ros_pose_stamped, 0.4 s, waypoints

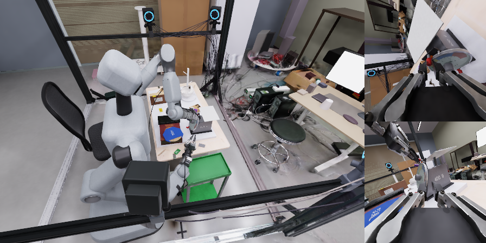R 412 124 95, 53 83 13, 81 -47 -35, 17. L 461 247 187, 63 48 -61, -38 -50 -78, 14. Camera 126 -650 1070, 17 68 -71, 97 -23 1
right_pose: {position: {x: 0.4120, y: 0.1240, z: 0.0947}, orientation: {x: -0.624, y: -0.208, z: -0.586, w: 0.474}}
right_gripper: {position: 0.0169}
left_pose: {position: {x: 0.4607, y: 0.2469, z: 0.1873}, orientation: {x: -0.835, y: 0.329, z: -0.230, w: 0.376}}
left_gripper: {position: 0.0140}

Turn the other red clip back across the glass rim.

right_pose: {position: {x: 0.4120, y: 0.1240, z: 0.0948}, orientation: {x: -0.624, y: -0.208, z: -0.586, w: 0.474}}
right_gripper: {position: 0.0176}
left_pose: {position: {x: 0.4613, y: 0.2481, z: 0.1886}, orientation: {x: -0.896, y: 0.243, z: -0.245, w: 0.278}}
left_gripper: {position: 0.0000}
